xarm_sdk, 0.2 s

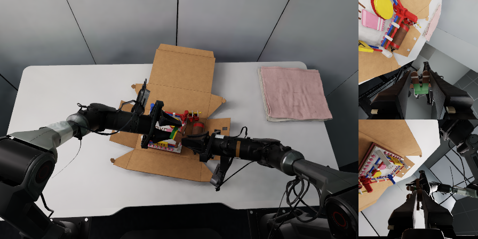R 233 -50 196, 26 91 -31, -66 40 63, 11. L 279 -14 179, -2 -93 -37, 50 -33 80, 41. Camera 6 3 859, 41 -5 -91, -4 -100 3
right.set_servo_cartesian([233.4, -50.1, 196.2, 115.9, 45.2, -177.1])
right.set_gripper_position(97)
left.set_servo_cartesian([279.3, -13.8, 178.8, 115.0, 28.0, 10.9])
left.set_gripper_position(352)

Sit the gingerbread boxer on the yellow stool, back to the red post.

right.set_servo_cartesian([229.7, -50.4, 205.4, 114.5, 50.6, -174.2])
right.set_gripper_position(0)
left.set_servo_cartesian([259.6, -21.3, 185.1, 112.7, 28.1, 6.7])
left.set_gripper_position(333)
